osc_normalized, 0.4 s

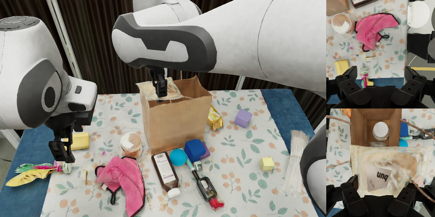R 511 51 295, 0 0 -100, -96 -28 0, 70. L 325 253 290, -3 0 -100, -100 -1 3, 85. Camera -9 29 818, 65 0 -76, 0 -100 0

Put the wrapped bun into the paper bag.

[0.004, 0.002, -0.078, 0.001, -0.002, -0.011, -1.00, 0.000, 0.000, 0.000, 0.000, 0.000, 0.000, -1.00]
